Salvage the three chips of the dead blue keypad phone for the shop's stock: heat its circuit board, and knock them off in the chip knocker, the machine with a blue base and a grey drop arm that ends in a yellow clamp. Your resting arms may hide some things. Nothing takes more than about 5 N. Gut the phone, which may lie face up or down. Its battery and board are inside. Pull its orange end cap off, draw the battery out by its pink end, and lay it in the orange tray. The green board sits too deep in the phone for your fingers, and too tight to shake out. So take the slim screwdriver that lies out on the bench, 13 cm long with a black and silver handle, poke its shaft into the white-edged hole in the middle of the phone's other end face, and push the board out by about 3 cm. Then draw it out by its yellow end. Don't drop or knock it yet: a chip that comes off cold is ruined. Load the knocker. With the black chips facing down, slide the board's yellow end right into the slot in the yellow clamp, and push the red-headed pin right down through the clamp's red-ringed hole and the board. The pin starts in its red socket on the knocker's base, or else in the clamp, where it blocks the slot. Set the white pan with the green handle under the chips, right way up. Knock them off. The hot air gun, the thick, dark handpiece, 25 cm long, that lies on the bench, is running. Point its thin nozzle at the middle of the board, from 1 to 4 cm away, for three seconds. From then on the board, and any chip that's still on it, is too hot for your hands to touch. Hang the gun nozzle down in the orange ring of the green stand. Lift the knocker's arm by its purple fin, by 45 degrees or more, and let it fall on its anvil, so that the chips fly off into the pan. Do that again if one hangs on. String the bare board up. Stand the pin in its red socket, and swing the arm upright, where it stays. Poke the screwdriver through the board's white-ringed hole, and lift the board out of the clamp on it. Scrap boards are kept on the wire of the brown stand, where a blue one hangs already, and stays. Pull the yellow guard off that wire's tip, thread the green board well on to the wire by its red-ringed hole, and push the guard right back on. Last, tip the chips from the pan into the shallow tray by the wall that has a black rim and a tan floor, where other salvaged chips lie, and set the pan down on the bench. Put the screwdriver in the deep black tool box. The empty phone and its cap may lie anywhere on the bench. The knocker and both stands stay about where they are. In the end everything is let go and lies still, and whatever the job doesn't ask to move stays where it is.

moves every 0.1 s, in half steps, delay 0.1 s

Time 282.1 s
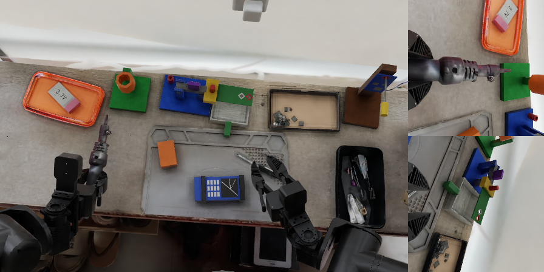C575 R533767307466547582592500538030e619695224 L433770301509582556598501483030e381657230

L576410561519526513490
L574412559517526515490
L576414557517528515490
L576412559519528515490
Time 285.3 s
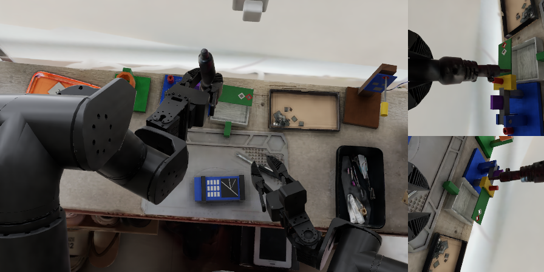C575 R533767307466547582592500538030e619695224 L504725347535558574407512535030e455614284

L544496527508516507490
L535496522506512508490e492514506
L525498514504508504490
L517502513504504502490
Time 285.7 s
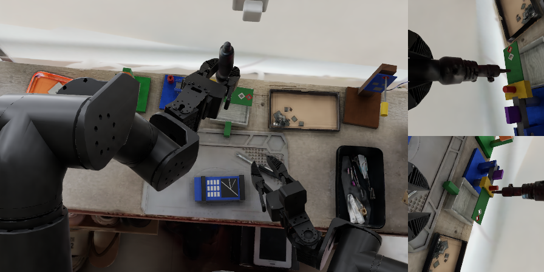C575 R533767307466547582592500538030e619695224 L512725351539557573411504545030e456616285

L515510509502504504490
L516512505502506504490e477524509
L514508507502506502490e467528510
L509510509502502500490
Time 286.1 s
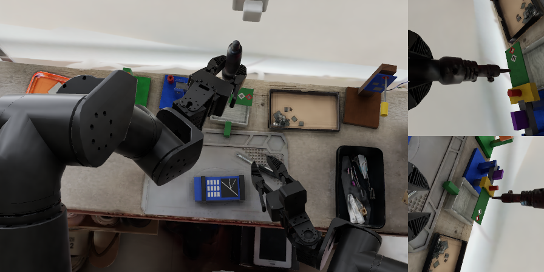C575 R533767307466547582592500538030e619695224 L515726353541556572413501549030e455618286

L512508507502504502490
L512508507e482522507
L508504505e478520505
L500502504
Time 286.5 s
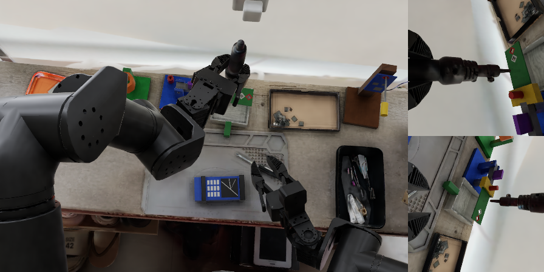C575 R533767307466547582592500538030e619695224 L517727354541556572414499551030e452621287

hold
hold
hold
hold
hold
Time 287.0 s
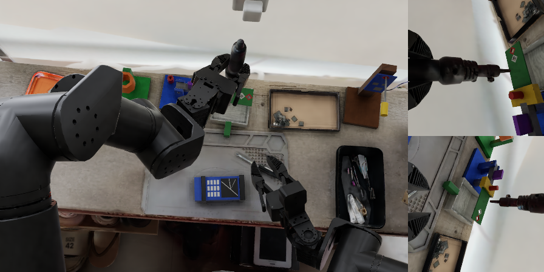C575 R533767307466547582592500538030e619695224 L517728354542556572414500550030e450622287

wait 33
L486466499
L470432496
L448442501504496500490e429466480
L432476506504492500490e421496487
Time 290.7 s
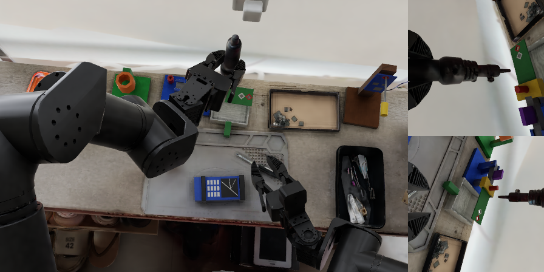C575 R533767307466547582592500538030e619695224 L513720354541555572413499550030e446617285

L432504500498492498490
L436504500498494500490
L430500504500492500490
L432498506502492500490e443506484
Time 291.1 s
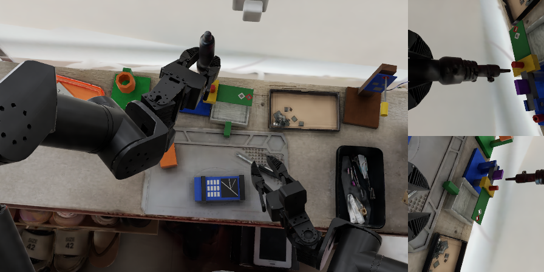C575 R533767307466547582592500538030e619695224 L499719355537555575411500545030e433617282

L432500504502492500490e439510482
L428502505500490498490
L432504502500492500490
L432498504500492500490
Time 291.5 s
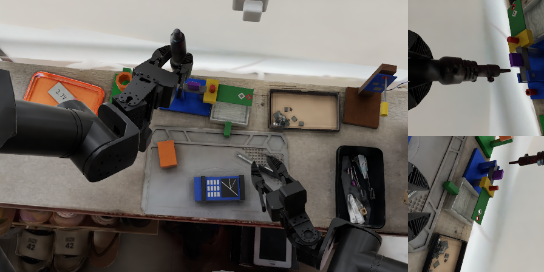C575 R533767307466547582592500538030e619695224 L485720356533554577408499539030e422618279

L430498506500492500490e442510472
L432498506502492500490e436516468
L430498508502492498490
L434502504500494498490
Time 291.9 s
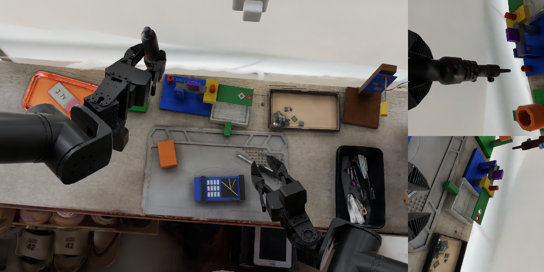C575 R533767307466547582592500538030e619695224 L471719357529553579406499534030e412620274

L432500506500492500490
L458496505e458518473
L468496504502496500490e456524471
L470496506
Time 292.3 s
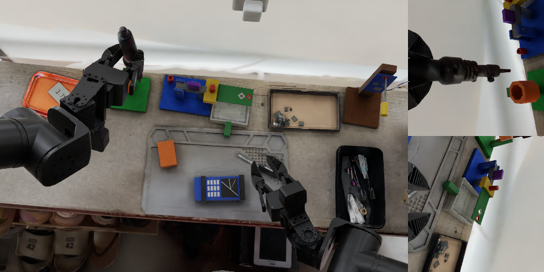C575 R533767307466547582592500538030e619695224 L460720358526553581405499531030e405622269

L472500504500496500490
L476500502
L480498503e471520478
L482498503500498500490e468524476
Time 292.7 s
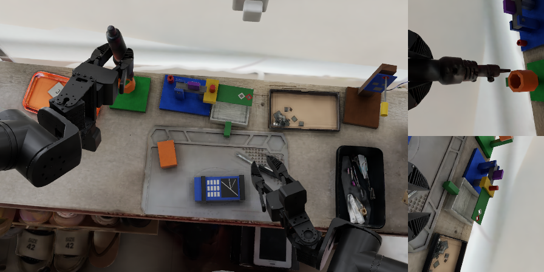C575 R533767307466547582592500538030e619695224 L455720358524553581404499529030e401624266

L484496503
L490496503
L488498503502498500490
L488498503e485514487
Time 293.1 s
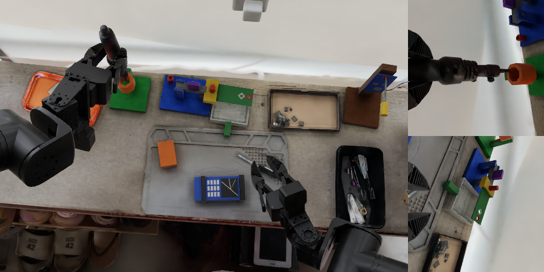C575 R533767307466547582592500538030e619695224 L451720359523553582404500527030e397627262

L494498500e487514489
hold
L504498502
hold
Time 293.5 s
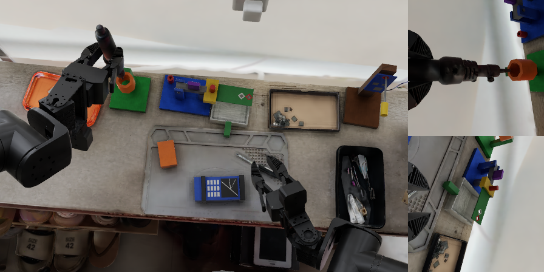C575 R533767307466547582592500538030e619695224 L450720359522552582403500526030e395629261

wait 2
L504516500
L504534502
L502542500
L502538500
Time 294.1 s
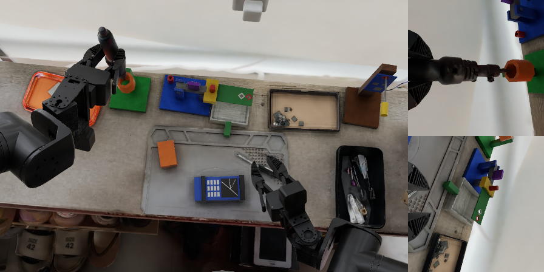C575 R533767307466547582592500538030e619695224 L450724359522552582404499526030e396631263

L502532500
L500530500
L500534500
L502536500
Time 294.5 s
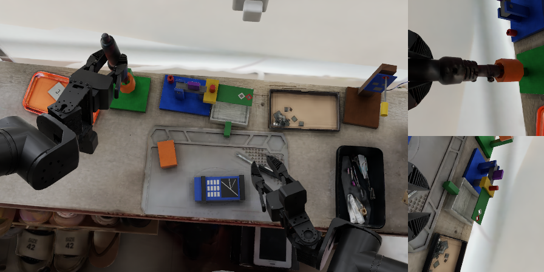C575 R533767307466547582592500538030e619695224 L450730359522552582403499526030e398635265

L502524500
L500522500e500520502
L500520502e502522504
L498524498
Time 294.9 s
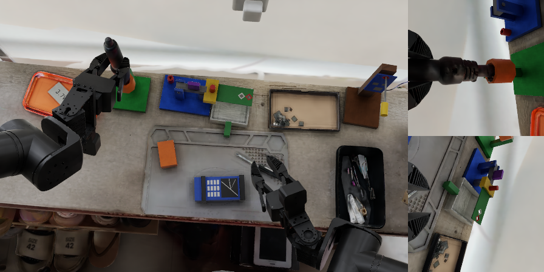C575 R533767307466547582592500538030e619695224 L450735360522552582404499527030e399638267

L500520500
L504516500
L502512500
L502512500
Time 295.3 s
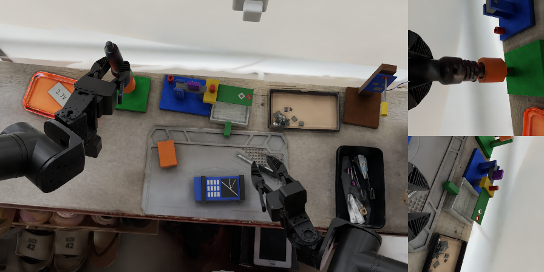C575 R533767307466547582592500538030e619695224 L450739359522552582404499526030e400641268

L500512500
L502512500
L502506500
hold
